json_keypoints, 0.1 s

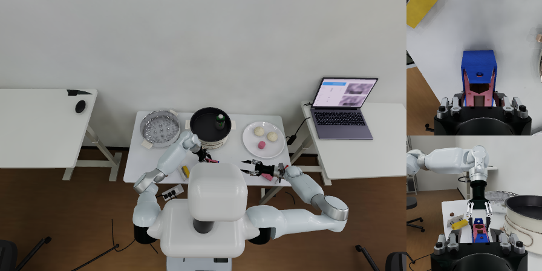R 394 -248 199, 26 93 -26, 96 -27 0, 56. L 471 -53 70, -12 -50 -86, 97 -24 0, 49. Camera -128 10 1465, 50 -1 -86, 0 -100 1
{"right": {"points": [361.9, -359.0, 230.8, 357.0, -237.2, 199.2, 430.2, -258.0, 199.3]}, "left": {"points": [485.8, 6.4, 173.1, 504.6, -61.2, 69.9, 437.5, -44.7, 69.9]}}

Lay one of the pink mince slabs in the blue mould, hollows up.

{"right": {"points": [361.7, -358.7, 230.8, 356.6, -236.8, 199.1, 430.5, -257.9, 199.3]}, "left": {"points": [486.0, 6.5, 173.4, 504.4, -61.0, 70.2, 438.4, -44.9, 70.2]}}
